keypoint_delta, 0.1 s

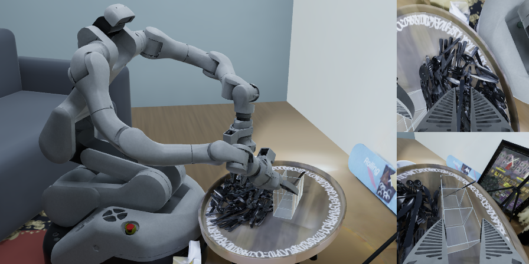R 321 791 1529, 57 62 53, 78 -23 -58, 81. L 153 777 1596, -5 99 -9, -76 2 65, 30. Base. Camera 889, 0 34 94, 100 0 0

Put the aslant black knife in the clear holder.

R500500500503500497496501502 L496505481505500523507503511 B500500500
